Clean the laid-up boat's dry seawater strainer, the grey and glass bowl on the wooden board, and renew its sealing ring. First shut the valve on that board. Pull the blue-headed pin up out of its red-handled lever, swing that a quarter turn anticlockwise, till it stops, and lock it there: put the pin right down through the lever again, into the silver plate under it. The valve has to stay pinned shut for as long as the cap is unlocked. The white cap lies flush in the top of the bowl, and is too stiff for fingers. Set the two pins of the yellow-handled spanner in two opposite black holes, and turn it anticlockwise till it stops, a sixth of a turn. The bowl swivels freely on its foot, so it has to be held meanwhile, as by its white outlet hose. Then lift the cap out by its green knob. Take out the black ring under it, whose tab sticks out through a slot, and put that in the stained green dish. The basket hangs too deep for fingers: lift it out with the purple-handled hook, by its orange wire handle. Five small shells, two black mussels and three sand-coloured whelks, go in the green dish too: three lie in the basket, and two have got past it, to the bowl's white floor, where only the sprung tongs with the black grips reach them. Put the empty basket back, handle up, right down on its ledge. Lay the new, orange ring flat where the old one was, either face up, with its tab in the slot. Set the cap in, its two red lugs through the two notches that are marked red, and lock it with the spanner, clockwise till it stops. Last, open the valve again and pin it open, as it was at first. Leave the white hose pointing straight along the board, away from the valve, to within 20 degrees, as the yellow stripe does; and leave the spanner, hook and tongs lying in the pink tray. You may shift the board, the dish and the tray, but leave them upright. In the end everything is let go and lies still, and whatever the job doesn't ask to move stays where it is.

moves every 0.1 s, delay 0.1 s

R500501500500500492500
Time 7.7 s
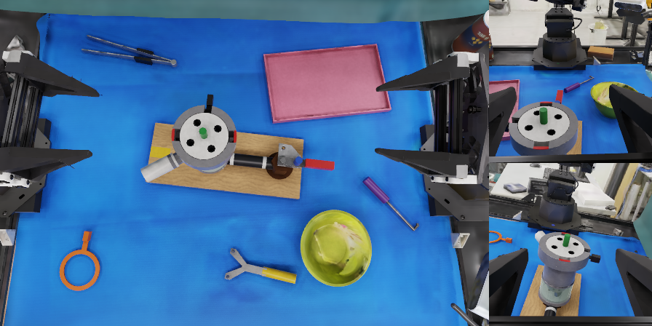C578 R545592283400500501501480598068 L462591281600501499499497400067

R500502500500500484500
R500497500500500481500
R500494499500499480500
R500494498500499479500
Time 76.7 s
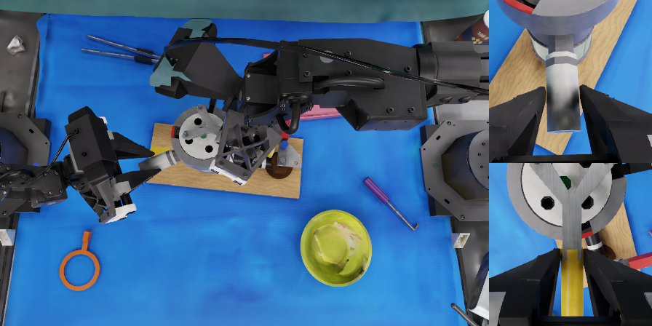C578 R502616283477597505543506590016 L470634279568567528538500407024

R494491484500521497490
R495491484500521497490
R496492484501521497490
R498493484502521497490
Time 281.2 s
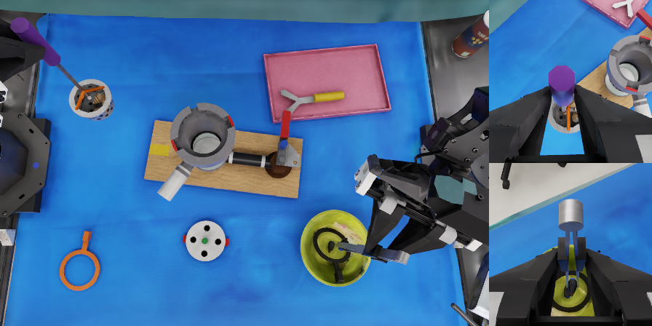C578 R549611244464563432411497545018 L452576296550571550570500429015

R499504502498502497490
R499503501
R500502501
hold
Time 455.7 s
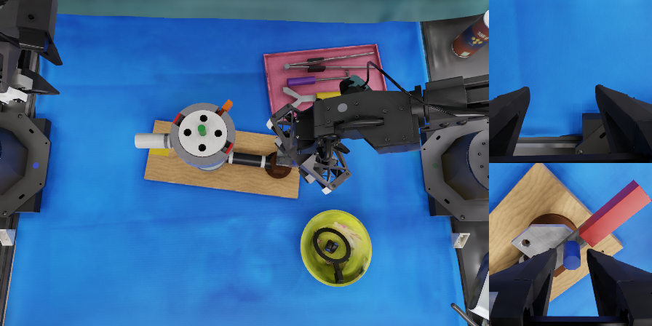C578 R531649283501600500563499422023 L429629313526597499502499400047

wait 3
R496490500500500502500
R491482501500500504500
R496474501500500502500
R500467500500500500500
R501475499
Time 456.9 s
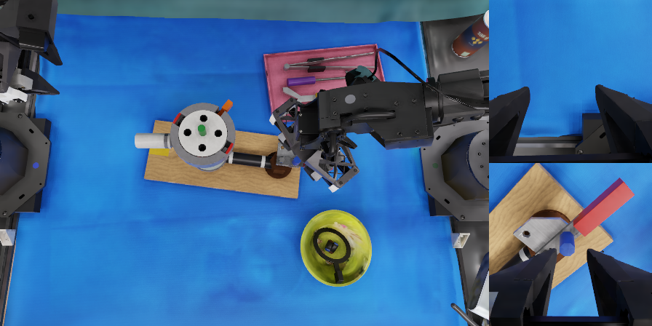C578 R532642283504600500564497423023 L429629313526597499502499400047

R496493500
R497496500
R499498500
hold
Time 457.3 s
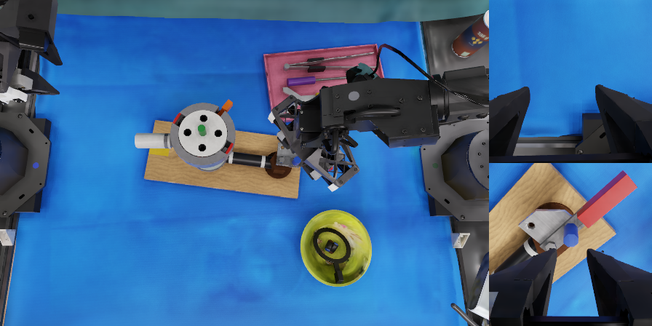C578 R531641283502600500564499423023 L429629313526597499502499400047

hold
hold
hold
R514489502500500501500
R527479503500500502500
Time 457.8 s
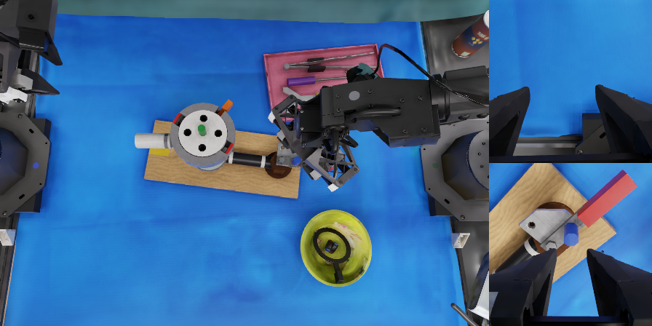C578 R531640283502600500563499422023 L429629313526597499502499400047

R540483504
R543493505
R541500505
R529503504501499497500
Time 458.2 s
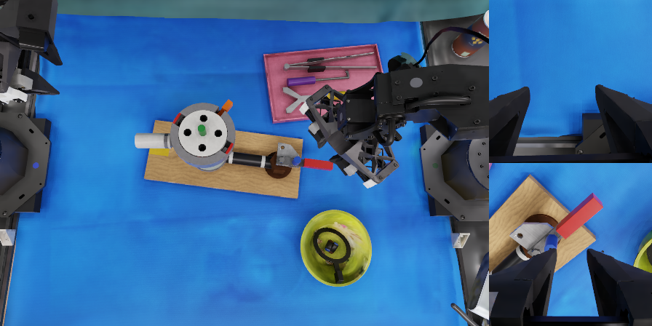C578 R542633284498600500563501422023 L429629313526597499502499400047

R525505503500500497500
R523506503500500497500
R522506502500499497500
R520506502500499497500
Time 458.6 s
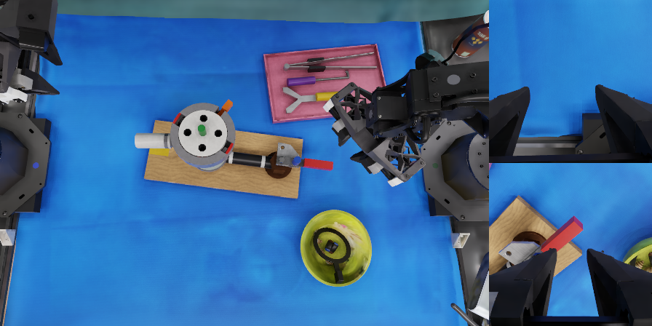C578 R550632285498600500563501422023 L429629313526597499502499400047

R517506502500499497500
R515506502500499497500
R513507503500500497500
R513507502500500496500
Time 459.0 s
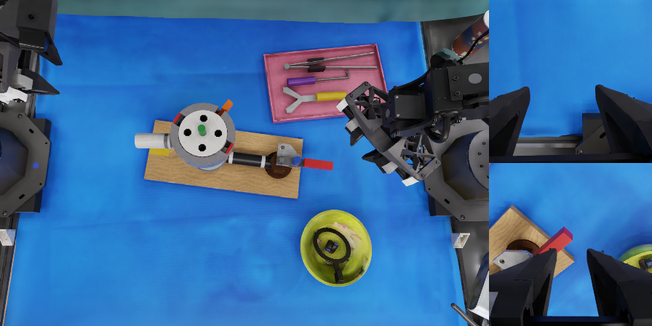C578 R554631285498600500563501422023 L429629313526597499502499400047

R513507502500499496500
R512507502500499497500
R509507502500499497500
R506508502500500497500
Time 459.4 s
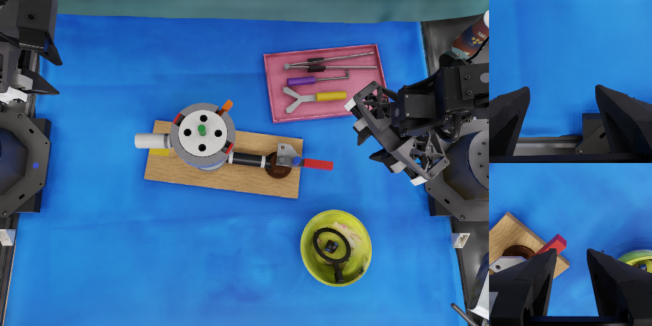C578 R557631285499600500563501422023 L429629313526597499502499400047

R505508502500500497500
R505508501500500496500
R505508501500499497500
R503507501
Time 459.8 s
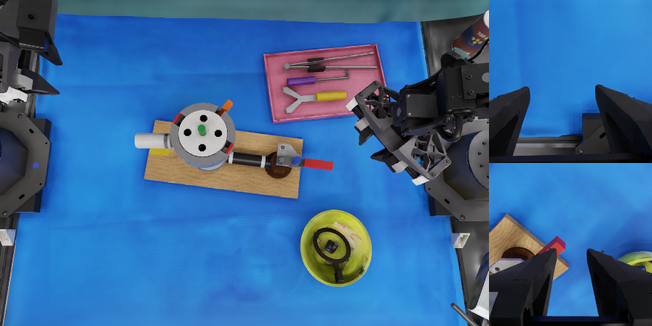C578 R558631285499600500563501422023 L429629313526597499502499400047

R502505501
R501503501
hold
hold
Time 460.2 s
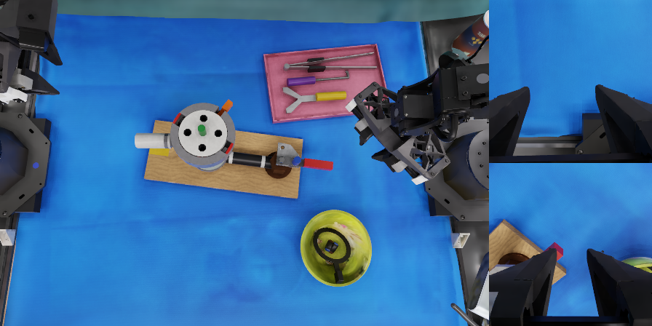C578 R558633285501600500563499422023 L429629313526597499502499400047

hold
hold
hold
hold
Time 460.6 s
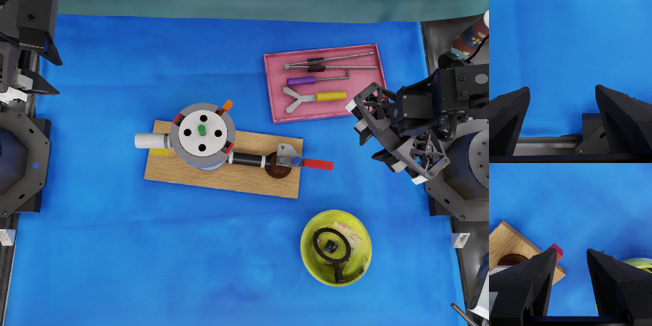C578 R559633285501600500563499423023 L429629313526597499502499400047

hold
hold
hold
hold
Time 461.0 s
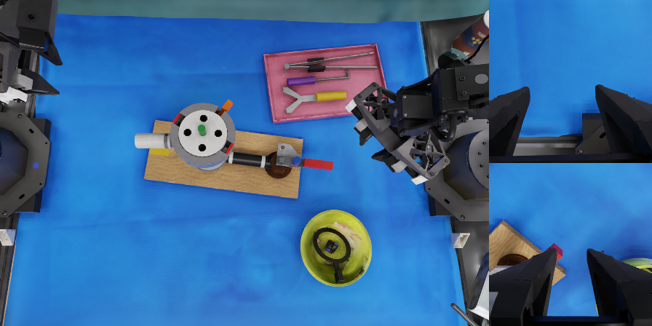C578 R559633285501600500563499423023 L429629313526597499502499400047

hold
hold
hold
hold
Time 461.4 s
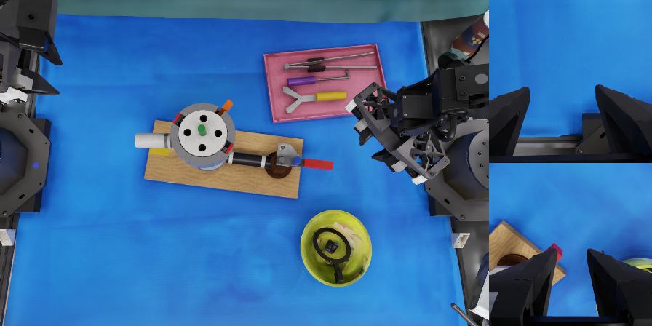C578 R559633285501600500563499423023 L429629313526597499502499400047

done
